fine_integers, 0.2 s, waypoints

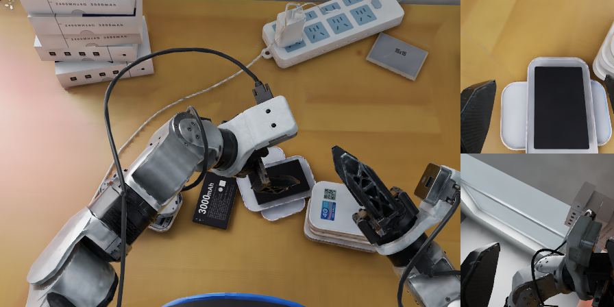R 301 -103 185, 68 61 41, 52 -1 -85, 72. L 358 -45 59, 24 -70 -68, -94 -34 2, 72. Camera 42 8 739, 42 2 -91, 4 -100 0
30104,-10309,18526,-11814,2877,-10558,7235,35760,-4485,5946,20566,-14389,8871,7158

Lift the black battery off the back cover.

30104,-10309,18526,-11814,2877,-10558,7183,35253,-5383,4670,20537,-14401,8886,5390
